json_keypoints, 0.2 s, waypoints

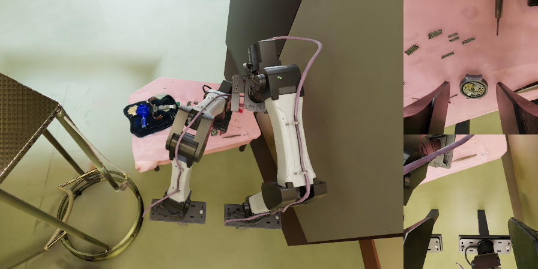R 275 -85 302, 48 1 -88, 1 -100 -1, 87. L 346 19 16, 20 -2 -98, -24 -97 -3, 54. Camera -136 42 906, 46 3 -89, 7 -100 0
{"right": {"points": [217.7, -86.2, 407.5, 274.5, -31.5, 302.4, 275.0, -138.5, 301.5]}, "left": {"points": [321.5, 21.2, 133.4, 337.0, -17.2, 14.8, 354.7, 54.7, 17.0]}}

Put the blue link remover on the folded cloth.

{"right": {"points": [217.6, -86.3, 407.6, 274.4, -31.5, 302.5, 274.9, -138.5, 301.6]}, "left": {"points": [311.6, 25.7, 164.2, 337.5, -18.8, 49.7, 355.8, 52.7, 49.9]}}
